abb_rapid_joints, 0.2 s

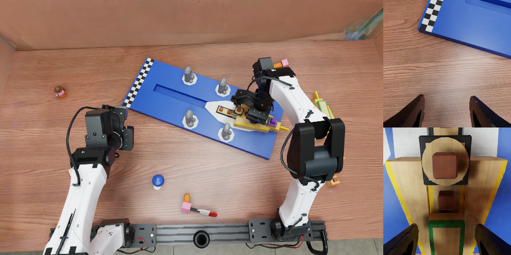R joints 6 119 92 -63 0 -61, 389 -211 75, 0 -1 -100, 92 -40 0, 57. L joints 2 70 46 -31 5 6, 317 240 150, 58 -7 -81, -12 -99 0, 47. Camera 32 32 909, 36 -1 -93, -4 -100 0
T_ROB_R: MoveAbsJ [5.6,119.2,91.6,-63.0,-0.3,-60.9], vmax, fine, tool0;
T_ROB_R: g_MoveTo 57.0;
T_ROB_L: MoveAbsJ [1.9,70.2,45.7,-30.5,4.9,6.2], vmax, fine, tool0;
T_ROB_L: g_MoveTo 46.7;

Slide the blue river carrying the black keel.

T_ROB_R: g_MoveTo 57.8;
T_ROB_L: MoveAbsJ [-2.6,75.8,49.5,-27.0,3.0,2.5], vmax, fine, tool0;
T_ROB_L: g_MoveTo 46.4;
